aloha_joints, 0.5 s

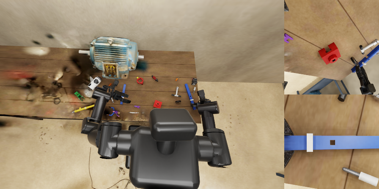R joints 8 -25 -1 -107 15 73 43, 334 -379 25, 24 7 -97, 29 -96 1, 24. L joints -5 36 -8 -84 8 43 -87, 313 213 104, -11 -86 -49, -62 -33 71, 103. Camera 50 92 1179, 29 2 -96, 8 -100 0
[-0.088, 0.624, -0.142, -1.458, 0.141, 0.757, -1.519, 1.00, 0.134, -0.440, -0.025, -1.871, 0.266, 1.276, 0.744, 0.23]

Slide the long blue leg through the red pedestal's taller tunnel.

[-0.088, 0.624, -0.142, -1.458, 0.141, 0.757, -1.519, 1.00, 0.152, -0.471, -0.029, -1.934, 0.264, 1.315, 0.772, 0.00]
